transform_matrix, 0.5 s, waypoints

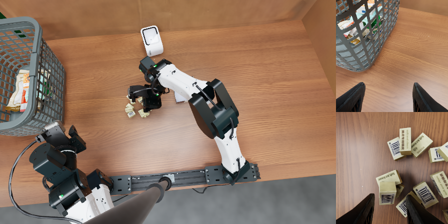R 305 70 61, -24 45 -86, 97 5 -25, 34. L 190 336 193, 80 32 -50, 37 -93 0, 52. Camera 20 -10 824, 32 -2 -95, -9 -100 -1
right matrix: 0.071 0.967 -0.243 0.305 0.889 0.049 0.454 0.070 0.452 -0.248 -0.857 0.061; gripper: 0.034
left matrix: 0.463 0.374 0.803 0.190 0.187 -0.927 0.324 0.336 0.866 0.000 -0.500 0.193; gripper: 0.052

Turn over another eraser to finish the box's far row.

right matrix: 0.089 0.966 -0.241 0.302 0.863 0.046 0.504 0.077 0.498 -0.253 -0.829 0.077; gripper: 0.036
left matrix: 0.465 0.374 0.803 0.190 0.187 -0.927 0.324 0.336 0.865 0.000 -0.501 0.193; gripper: 0.053
